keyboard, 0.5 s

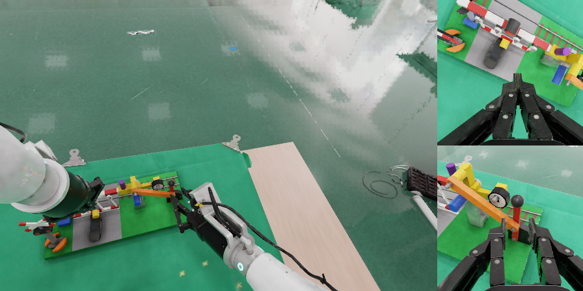R -46 622 329, -57 42 70, 78 1 63, 29. L -232 556 259, -8 94 33, 72 -17 67, 0. Camera 742, 7 77 63, 100 -9 0

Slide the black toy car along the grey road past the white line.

R> d7 f3 s8
